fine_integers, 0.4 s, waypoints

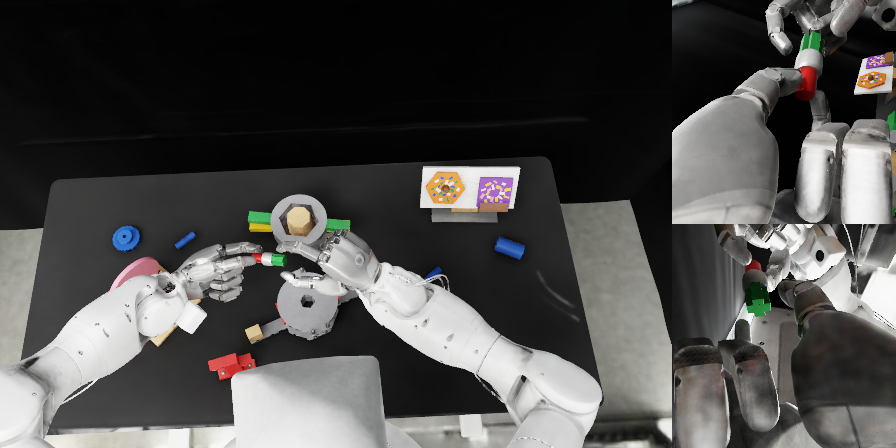R 456 32 239, 29 92 -26, -62 -2 -78, 40, tips -58 -67 200, -55 -118 199, -30 -76 98, -10 -80 91, 9 -86 81. L 474 88 224, -12 -94 32, 52 -34 -78, 14, tips -42 84 189, -43 108 191, -25 80 97, -5 82 92, 13 87 82. Camera 69 -34 1240, 41 -3 -91, -10 -99 -2
45646,3177,23942,-16406,8269,2217,4046,-5843,-6667,19959,-5483,-11792,19902,-3002,-7587,9800,-984,-7987,9149,911,-8599,8106,47439,8824,22446,5776,15298,-22277,1418,-4216,8449,18914,-4310,10838,19094,-2483,7991,9652,-500,8200,9168,1339,8724,8166

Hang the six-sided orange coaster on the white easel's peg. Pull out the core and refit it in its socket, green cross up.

45911,3907,23738,-16409,8296,2220,3925,-5848,-6662,19960,-5486,-11800,19903,-2997,-7580,9809,-984,-7987,9149,910,-8599,8105,47445,8829,22446,5758,15295,-22296,0,-4229,8427,18929,-4292,10787,19071,-2483,7990,9652,-500,8200,9168,1338,8725,8166
